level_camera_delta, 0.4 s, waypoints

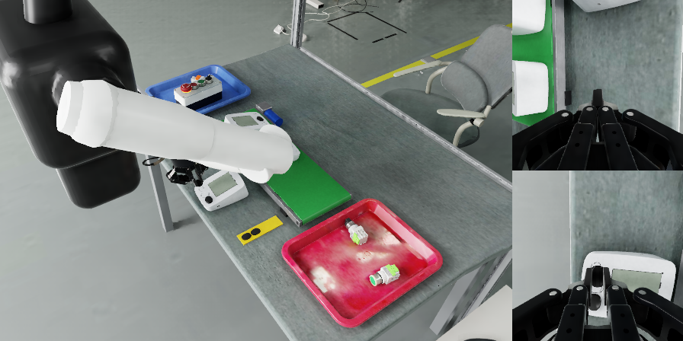R -163 807 810, 12 96 24, 80 -24 56, 15. L -207 795 957, 63 77 0, -69 57 -45, 0. Camera 870, 0 69 72, 100 0 0

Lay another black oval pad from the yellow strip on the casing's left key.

R501511502501508500496 L500500500500500500500
